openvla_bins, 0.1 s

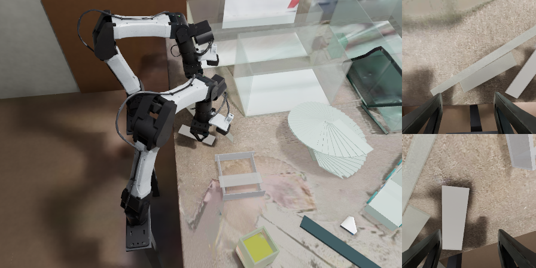R 8 -8 1244, -1 60 80, -29 77 -57, 66. L -16 -227 1294, 24 55 80, 11 80 -59, 60. Camera 1082, 0 -58 -81

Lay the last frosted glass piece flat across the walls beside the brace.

125 127 132 127 129 130 171 128 128 128 128 128 128 156
